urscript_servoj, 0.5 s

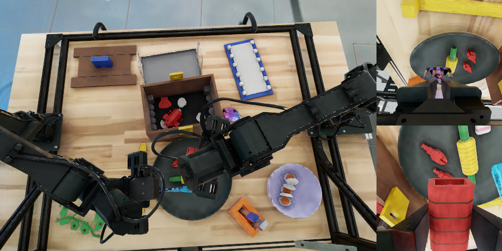R joints 21 112 103 -65 12 -145, -123 -35 165, 9 31 -95, -96 30 1, 35. L joints -29 99 70 -29 -19 -32, -201 82 126, -3 -58 -81, 100 2 -5, 6. Camera -201 -3 748, 27 -1 -96, -5 -100 0
servoj([0.3639, 1.9587, 1.7945, -1.1268, 0.2042, -2.5363]) # right
rq_move(144) # right
servoj([-0.5015, 1.7297, 1.2130, -0.5005, -0.3249, -0.5557]) # left
rq_move(235) # left

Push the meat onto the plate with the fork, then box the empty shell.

servoj([-0.0093, 2.1235, 2.0167, -1.3544, 0.0523, -2.4326]) # right
rq_move(255) # right
servoj([-0.4979, 1.9424, 1.0782, 0.1125, -0.4286, -0.4500]) # left
rq_move(255) # left
